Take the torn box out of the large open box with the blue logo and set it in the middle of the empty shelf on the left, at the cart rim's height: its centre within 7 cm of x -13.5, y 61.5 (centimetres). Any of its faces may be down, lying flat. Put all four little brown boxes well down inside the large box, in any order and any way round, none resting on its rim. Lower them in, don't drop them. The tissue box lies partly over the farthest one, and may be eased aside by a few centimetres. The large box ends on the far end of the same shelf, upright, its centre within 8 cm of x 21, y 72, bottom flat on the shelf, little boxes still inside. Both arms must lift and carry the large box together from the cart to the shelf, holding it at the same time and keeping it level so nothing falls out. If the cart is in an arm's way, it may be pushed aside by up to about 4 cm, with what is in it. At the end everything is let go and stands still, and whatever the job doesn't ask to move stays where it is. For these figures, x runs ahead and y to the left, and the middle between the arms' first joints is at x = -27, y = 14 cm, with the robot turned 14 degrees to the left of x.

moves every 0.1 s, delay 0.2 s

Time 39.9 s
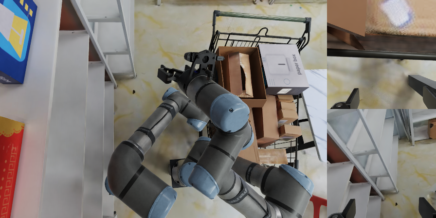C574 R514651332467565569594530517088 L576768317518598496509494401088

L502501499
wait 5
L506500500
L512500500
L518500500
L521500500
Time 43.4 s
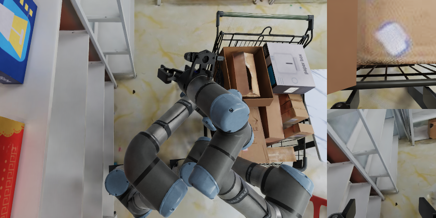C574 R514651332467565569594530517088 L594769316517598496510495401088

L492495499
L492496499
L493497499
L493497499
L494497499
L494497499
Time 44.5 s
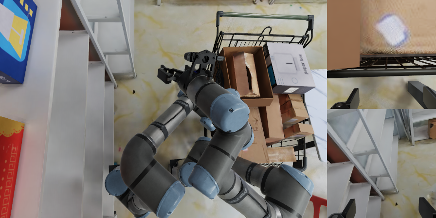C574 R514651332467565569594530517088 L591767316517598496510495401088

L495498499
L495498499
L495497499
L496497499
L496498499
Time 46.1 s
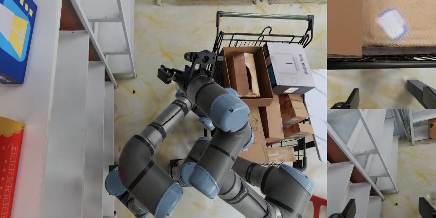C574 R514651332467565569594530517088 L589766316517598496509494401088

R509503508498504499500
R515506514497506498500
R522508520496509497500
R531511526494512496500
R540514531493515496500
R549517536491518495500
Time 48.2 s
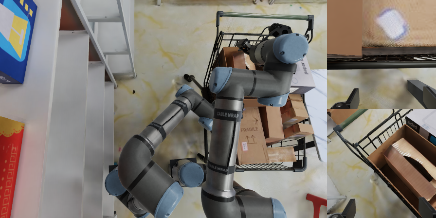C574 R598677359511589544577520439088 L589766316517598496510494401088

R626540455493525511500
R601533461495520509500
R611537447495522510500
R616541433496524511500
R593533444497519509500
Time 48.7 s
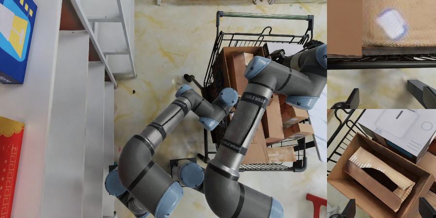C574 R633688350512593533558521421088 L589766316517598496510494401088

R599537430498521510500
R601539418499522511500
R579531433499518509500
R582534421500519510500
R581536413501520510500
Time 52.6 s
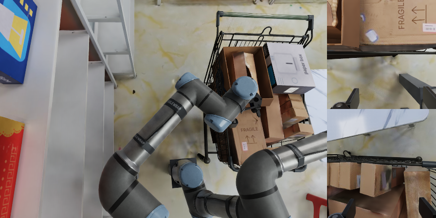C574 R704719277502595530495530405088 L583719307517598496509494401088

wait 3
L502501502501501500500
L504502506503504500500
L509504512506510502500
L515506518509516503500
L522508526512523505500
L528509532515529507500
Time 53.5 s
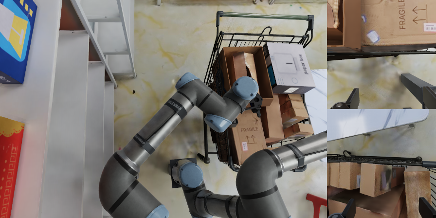C574 R704719277502595530495530405088 L584719308517599498506497400088

L535511538518535509500
L541512542521539511500
L547514545522543513500
L552515547523546515500
L556515546524548518500
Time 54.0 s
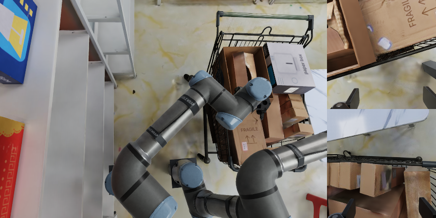C574 R704719277502595530495530405088 L593721318511599510475512404088

L560515545524549520500
L562515542524548522500
L563515538524547523500
L562515533523545524500
L560515528521542524500
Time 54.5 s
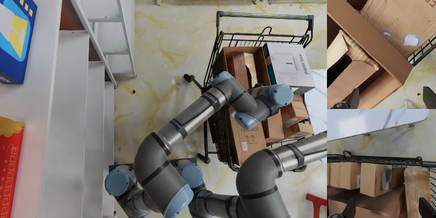C574 R704719277502595530495530405088 L609725332503595531430524433088

L557514523520539524500
L553513518518535523500
L547511513516530521500
L540510510514525519500
L533508506511520515500
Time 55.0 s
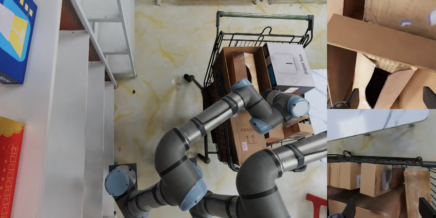C574 R704719277502595530495530405088 L626729341499586551404514474088

L524507504508514511500
L516505502505509507500
L509504501503505505500
L505503500501503503500
L503502500
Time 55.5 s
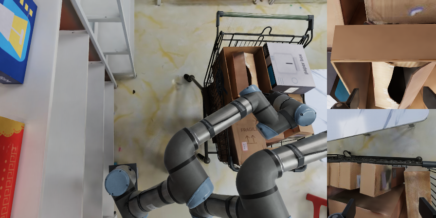C574 R704719277502595530495530405088 L635731343498579561400502494088

L501502500
hold
hold
hold
hold
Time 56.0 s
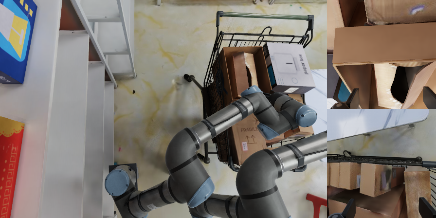C574 R704719277502595530495530405088 L636732343497579562400499496088

hold
L501504504500499499483
L502508508501499499483
L503511513502499500483
L504514515
L503516516502499500478
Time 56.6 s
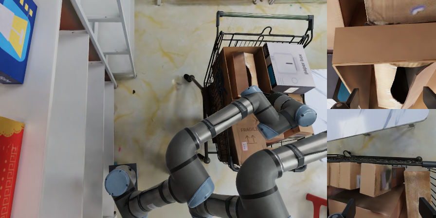C574 R704719277502595530495530405088 L637732344497579561400500496082

L503515517502499500484
L503516518501499500484
L503516518501500500484
L502516517501500500495
L502516516
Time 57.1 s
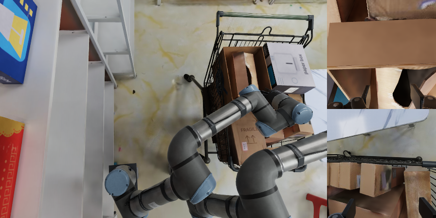C574 R704719277502595530495530405088 L637737348496578563400500495057

L502515515
L502514514
L501513512
L501511511
L500510510
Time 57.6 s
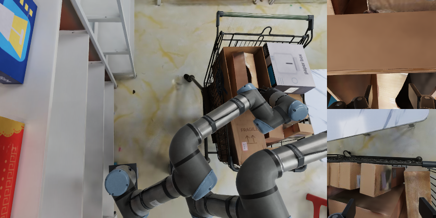C574 R704719277502595530495530405088 L638742353496578563400500495054

L500509509
L500509508
L500508507
L500508507
L500508506
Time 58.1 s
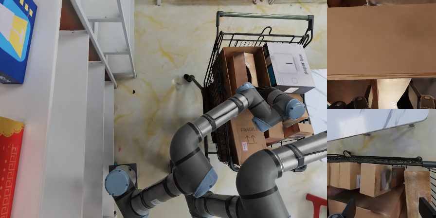C574 R704719277502595530495530405088 L638745356497577563400500495054

L500507506
L500506505
L500506504
L500505504
L500505504
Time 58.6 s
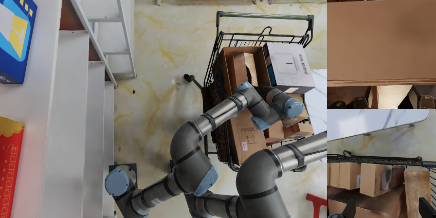C574 R704719277502595530495530405088 L638747357497577563400500495054

L500505503
L500504503
L500504503
L500504503
L500504503
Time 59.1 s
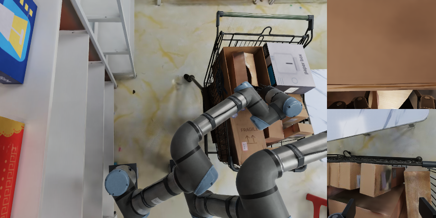C574 R704719277502595530495530405088 L638748358497577563400500495054

L500504503
L500504503
L500504503
L500504503
L500503503501500500460
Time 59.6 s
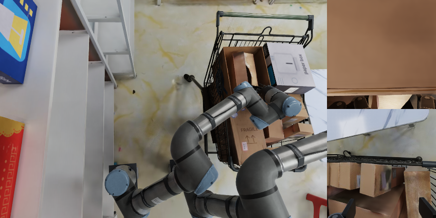C574 R704719277502595530495530405088 L638749359497577563400500495054

L500503502501500500460
L500502501501500500460
hold
L500501501500500501460
L500501501500500501473
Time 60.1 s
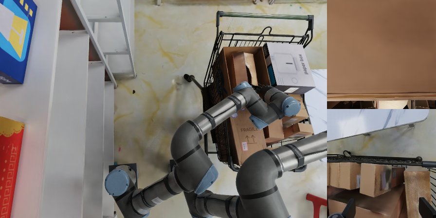C574 R704719277502595530495530405088 L638749360497577564400500495035

L500501500500500501486
L500499500500500500486
L500499500500500500495
hold
hold
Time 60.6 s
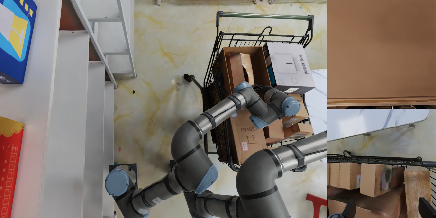C574 R704719277502595530495530405088 L638750360496577564400499495004

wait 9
L496456504500499495497
L481361509500498484497
L481363509500498484497
L482383507500498486497
L463332499501498480497
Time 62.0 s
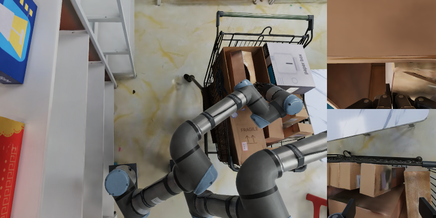C574 R704719277502595530495530405088 L637739361499577563400504494004

L468368497501499484497
L473394497501499488497
L467391492501499487497
L476424493501500491497
L481444495501500494497
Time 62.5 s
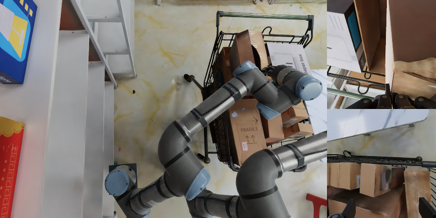C574 R704719277502595530495530405088 L629697361512576564403521493004

L488466497500500496497
L494483499
L497492500
L498497500
hold
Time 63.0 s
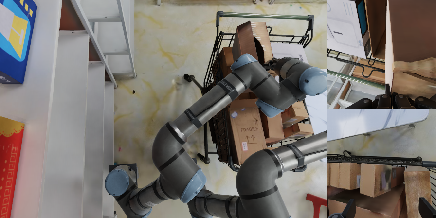C574 R704719277502595530495530405088 L624681360516575565404527493004

hold
hold
hold
L500502500
hold
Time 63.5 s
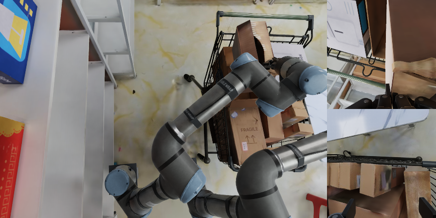C574 R704719277502595530495530405088 L624680360517575564404528493004

hold
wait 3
L493499505501499500497
L473497518500495501497
L440493536500490502497
L398490556499483503497
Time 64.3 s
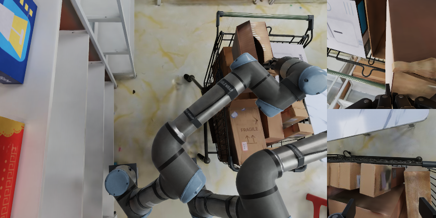C574 R704719277502595530495530405088 L623681360516575564404528492004

L409491549499485503497
L374490558499479503497
L402492542499484503497
L362492548498477503497
L391494535498482503497
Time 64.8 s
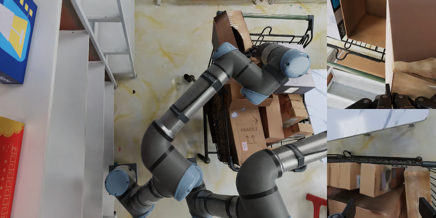C574 R704719277502595530495530405088 L598678374505575566406525478004

L345494538498475504497
L378496526498481503497
L332497522497473504497
L369498513498479503497
L324501502497471504497
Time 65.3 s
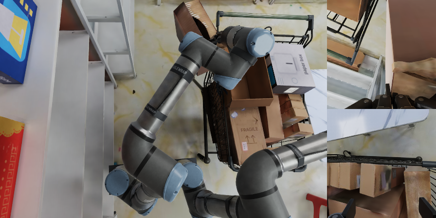C574 R704719277502595530495530405088 L559676386488576564412521458004

L364502498498478503497
L398502495498483502497
L364506480497477503497
L394506482498482502497
L345511460496472503497
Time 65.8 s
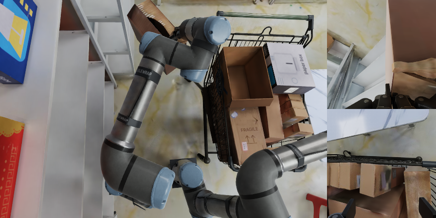C574 R704719277502595530495530405088 L516676387471577557424518437004

L378510465497478503497
L344517440496470504497
L382515449497477503497
L358523423495470503497
L394519438496477502497
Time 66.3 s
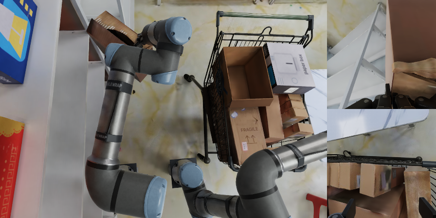C574 R704719277502595530495530405088 L476679377456577545441513420004

L378527412495471502497
L410521430496477502497
L399530407496472502497
L426524428497479502497
L420532408496474502497
